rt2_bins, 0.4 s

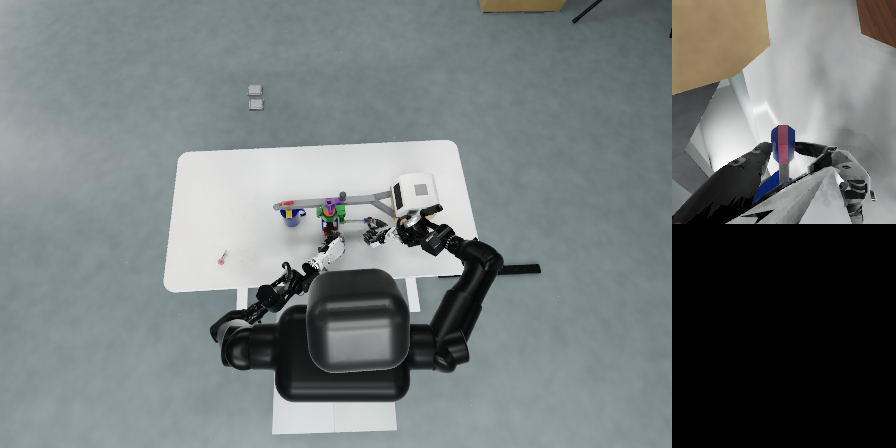R 448 -114 44, 78 49 -39, -45 1 -89, 19, tips -17 121 198, -18 160 214, -29 117 165, -49 121 160, -70 124 156. L 367 27 57, 67 7 -74, 14 -99 4, 23, tips 19 108 206, 21 162 209, 30 114 158, 51 119 153, 72 125 149. Camera 2 26 1207, 35 -1 -94, 0 -100 1

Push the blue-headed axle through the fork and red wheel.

0 128 128 128 128 128 128 255 128 128 128 128 128 128 128 128 128 128 128 128 128 128 128 130 130 128 128 124 123 255 128 128 128 128 128 128 128 128 128 128 128 128 128 128 128
